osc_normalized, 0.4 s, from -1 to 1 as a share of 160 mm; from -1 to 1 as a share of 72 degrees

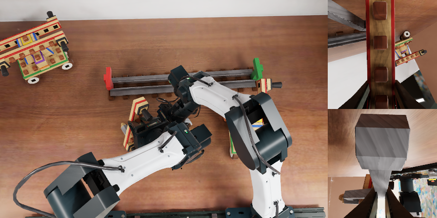R 260 51 68, -44 66 -61, -86 -51 7, 11. L 268 106 164, 65 59 -48, -46 81 37, 31. Camera 31 29 898, 35 0 -94, -3 -100 -1

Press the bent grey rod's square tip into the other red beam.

[-0.002, 0.012, 0.019, 0.003, 0.028, 0.033, 1.00, 0.029, 0.015, 0.032, 0.015, -0.025, -0.006, 1.00]
